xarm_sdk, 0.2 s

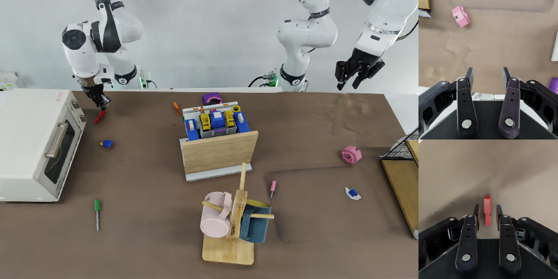R 276 -458 68, -10 -10 -99, 54 83 -14, 26. L 411 430 314, 0 1 -100, 11 -99 -1, 48. Camera 1031 -35 884, -58 3 -81, 1 100 2
right.set_servo_cartesian([276.3, -457.5, 67.9, -172.0, -1.9, 146.4])
right.set_gripper_position(247)
left.set_servo_cartesian([411.0, 430.2, 313.9, -179.6, 0.2, 6.6])
left.set_gripper_position(459)

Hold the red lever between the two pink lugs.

right.set_gripper_position(253)
left.set_servo_cartesian([410.1, 430.1, 315.3, -179.8, 0.4, 6.5])
left.set_gripper_position(456)
